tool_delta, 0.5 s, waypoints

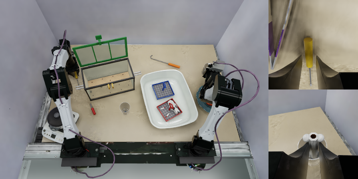R 477 889 637, 30 1 95, 95 0 -30, 18. L -388 958 628, -8 98 19, 93 1 36, 27. Camera 976, 0 88 47, 100 0 0

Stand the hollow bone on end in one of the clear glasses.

R504498506501501500482 L500500500500500499501
